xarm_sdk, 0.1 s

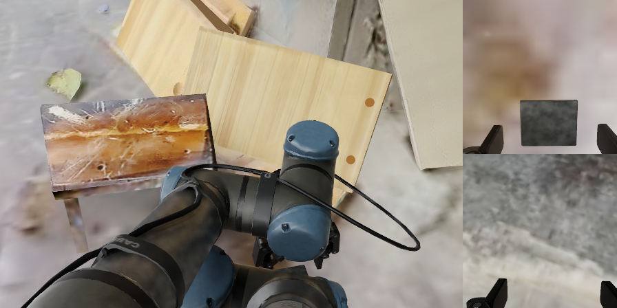R 380 -374 417, 48 -3 -88, -1 -100 2, 88. L 213 337 30, 0 -1 -100, 95 -32 1, 87. Camera -127 -19 770, 37 63 -68, 86 -51 0
right.set_servo_cartesian([379.9, -373.6, 417.3, 178.5, -28.5, 0.1])
right.set_gripper_position(850)
left.set_servo_cartesian([212.7, 336.7, 29.7, 179.6, 0.6, 71.6])
left.set_gripper_position(847)

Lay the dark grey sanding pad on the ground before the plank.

left.set_servo_cartesian([213.6, 338.4, 76.1, 179.6, 0.2, 71.6])
left.set_gripper_position(850)
